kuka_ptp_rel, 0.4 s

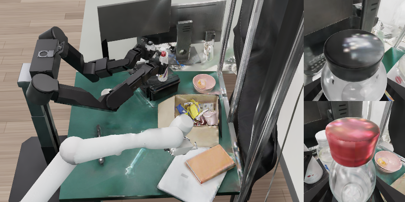R joints -61 -10 57 -45 -45 5 23, 631 220 262, 59 74 -33, 78 -63 -1, 58. L joints 31 -10 -10 83 -15 51 -56, 559 377 241, 64 70 -33, 74 -67 1, 66. Camera 484 -1545 1769, 3 69 -72, 100 -4 0

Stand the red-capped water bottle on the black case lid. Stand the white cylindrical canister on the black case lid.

R: PTP_REL {A1 -0.04, A2 0.17, A3 0.43, A4 -0.10, A5 -0.49, A6 0.05, A7 -0.18}
R: GRIP(29.6)
L: PTP_REL {A1 0.21, A2 -0.19, A3 -0.01, A4 0.34, A5 -0.32, A6 -0.15, A7 -0.63}
L: GRIP(30.4)
